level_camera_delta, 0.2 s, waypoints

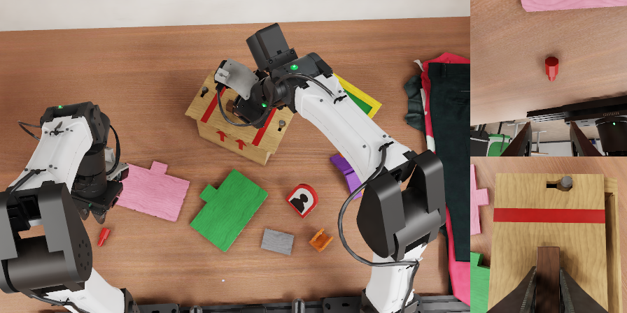R 7 740 390, -46 87 20, 44 2 90, 18. L -289 799 173, -17 87 -47, 95 2 -31, 32. Camera 896, 0 93 36, 100 0 0

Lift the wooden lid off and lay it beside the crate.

R499504502499500499482 L500500500500500500501
